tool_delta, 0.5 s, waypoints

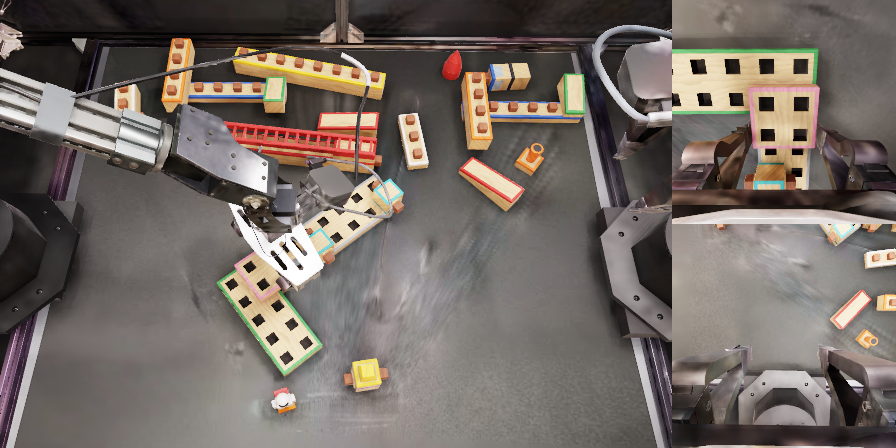R 283 441 247, -31 95 -1, -1 1 100, 54. L -81 695 255, -4 100 -3, -62 0 79, 62. Camera 729, 0 91 41, 100 0 0

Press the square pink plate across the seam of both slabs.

R500500500500500500499 L504502509498500499459
